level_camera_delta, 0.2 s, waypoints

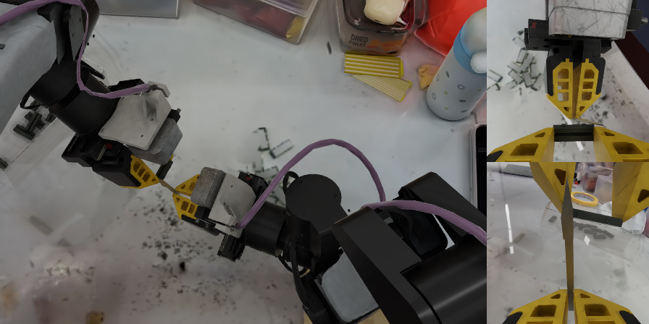R -36 785 288, -89 20 41, 36 -22 90, 4. L -65 724 302, 63 71 -31, -43 -1 -90, 27. Camera 866, 4 92 39, 100 -4 0

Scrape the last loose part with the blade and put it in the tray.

R502501501499501500496 L498501501500500501473
